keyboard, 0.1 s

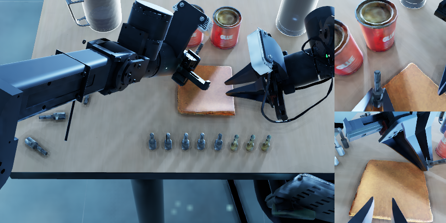R 117 668 457, -91 42 -2, -2 1 100, 20. L 43 663 515, 55 65 53, 70 -1 -71, 11. Camera 698, 0 86 52, 100 0 0

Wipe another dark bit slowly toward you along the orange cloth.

R> f6 x1 L> f3 x11
